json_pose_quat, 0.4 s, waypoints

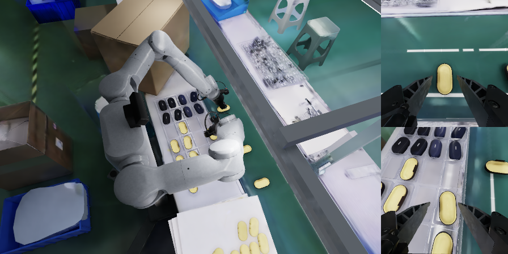R 393 107 54, -11 46 -88, 99 17 -3, 60. L 533 255 54, 51 2 -86, 1 -100 -1, 53. Camera 96 -401 1087, 16 48 -86, 95 -32 0
{"right": {"position": [0.393, 0.107, 0.054], "rotation": [0.197, -0.628, -0.738, -0.145], "gripper": 0.060}, "left": {"position": [0.533, 0.255, 0.054], "rotation": [0.008, -0.964, -0.004, -0.266], "gripper": 0.053}}

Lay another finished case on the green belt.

{"right": {"position": [0.402, 0.103, 0.050], "rotation": [0.168, -0.627, -0.748, -0.140]}, "left": {"rotation": [0.008, -0.964, -0.005, -0.266]}}
